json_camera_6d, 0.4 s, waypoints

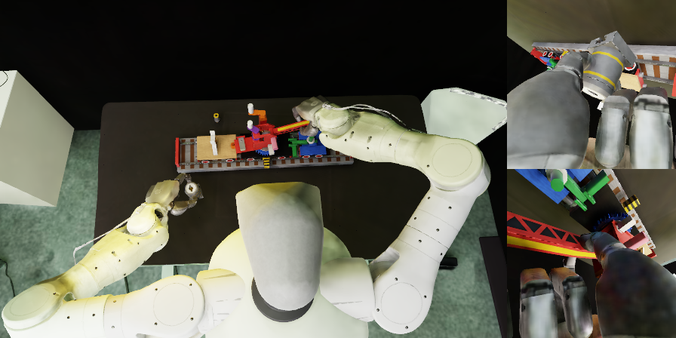R 149 -138 1224, -16 30 94, 14 95 -28, 13, tips -28 -86 195, -26 -105 196, -15 -76 99, 4 -80 92, 22 -87 79. L -194 72 1207, 52 8 85, -35 -89 30, 41, tips -37 80 196, -36 132 197, -12 79 97, 5 80 91, 24 86 80. Camera 1301, -1 -32 -95
{"right": {"position": [0.149, -0.138, 1.224], "rotation": [0.978, -0.083, 0.192, 0.136, 0.950, -0.281], "gripper": 0.013, "thumb": [-0.028, -0.086, 0.195], "index": [-0.026, -0.105, 0.196], "middle": [-0.015, -0.076, 0.099], "ring": [0.004, -0.080, 0.092], "little": [0.022, -0.087, 0.079]}, "left": {"position": [-0.194, 0.072, 1.207], "rotation": [-0.781, 0.454, 0.429, -0.351, -0.887, 0.300], "gripper": 0.041, "thumb": [-0.037, 0.080, 0.196], "index": [-0.036, 0.132, 0.197], "middle": [-0.012, 0.079, 0.097], "ring": [0.005, 0.080, 0.091], "little": [0.024, 0.086, 0.080]}}

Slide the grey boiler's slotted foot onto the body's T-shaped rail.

{"right": {"position": [0.149, -0.138, 1.224], "rotation": [0.978, -0.082, 0.192, 0.135, 0.950, -0.281], "gripper": 0.004, "thumb": [-0.028, -0.086, 0.195], "index": [-0.026, -0.105, 0.196], "middle": [-0.015, -0.076, 0.100], "ring": [0.004, -0.080, 0.092], "little": [0.022, -0.087, 0.079]}, "left": {"position": [-0.056, -0.003, 1.218], "rotation": [-0.816, 0.365, 0.447, -0.246, -0.921, 0.302], "gripper": 0.028, "thumb": [-0.038, 0.080, 0.197], "index": [-0.036, 0.131, 0.196], "middle": [-0.012, 0.079, 0.097], "ring": [0.005, 0.080, 0.091], "little": [0.024, 0.086, 0.080]}}
